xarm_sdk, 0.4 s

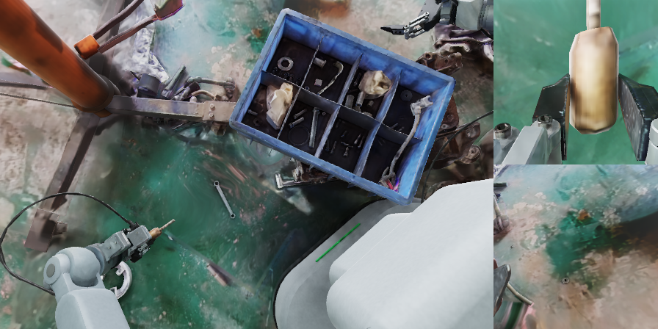R 415 -456 369, 75 30 -59, 35 -94 -3, 101. L 389 404 125, -3 -33 -94, -100 7 0, 28. Camera 247 149 1120, 13 -10 -99, -64 -77 0
right.set_servo_cartesian([414.5, -456.0, 369.1, -176.8, -53.8, 17.8])
right.set_gripper_position(850)
left.set_servo_cartesian([388.8, 403.6, 125.4, 179.9, -19.5, -94.1])
left.set_gripper_position(236)

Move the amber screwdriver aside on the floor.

left.set_servo_cartesian([375.9, 399.0, 137.9, 179.9, -19.9, -94.7])
left.set_gripper_position(0)
